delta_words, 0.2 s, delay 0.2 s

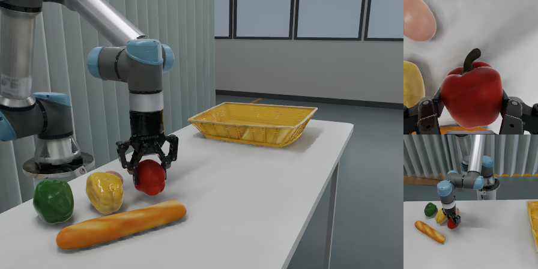R -124 346 851, 0 100 0, 91 -1 41, 65. Camera 393, 0 27 96, 100 0 0

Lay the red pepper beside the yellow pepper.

R left 1 down 14 away 1 tipaway 0 close 41
